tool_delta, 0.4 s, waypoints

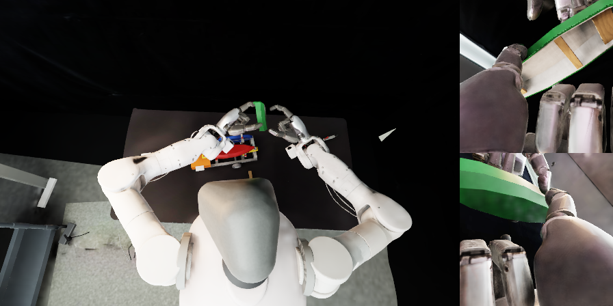R 159 800 412, -99 -16 4, -5 3 -100, 73, tips -52 -57 196, -51 -145 200, -20 -80 98, 0 -81 92, 18 -88 81. L 112 777 416, 100 -3 -8, 8 1 100, 54, tips -47 67 193, -47 136 199, -16 79 100, 3 80 94, 21 85 83. Camera 1156, 0 94 34, 100 0 0

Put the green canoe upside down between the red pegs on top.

R509499532499499501499t500500500 L500500500500500500487t500500500m500500500
